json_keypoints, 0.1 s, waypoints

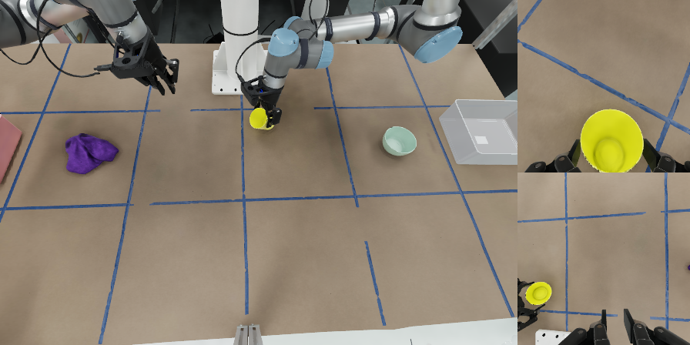R 338 -215 266, 0 13 -99, -1 -99 -13, 29. L 296 74 64, 8 -15 -99, -89 -46 0, 87. Camera 853 1 800, -41 6 -91, 6 100 4
{"right": {"points": [338.2, -230.6, 384.6, 338.4, -190.6, 268.9, 338.0, -238.6, 262.5]}, "left": {"points": [286.6, 92.2, 182.4, 248.8, 49.5, 64.0, 344.0, 98.8, 64.3]}}

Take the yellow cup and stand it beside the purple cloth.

{"right": {"points": [338.0, -230.0, 385.0, 338.4, -190.7, 269.1, 338.1, -238.5, 262.9]}, "left": {"points": [287.4, 90.4, 173.5, 266.5, 57.0, 55.2, 326.4, 88.3, 55.1]}}
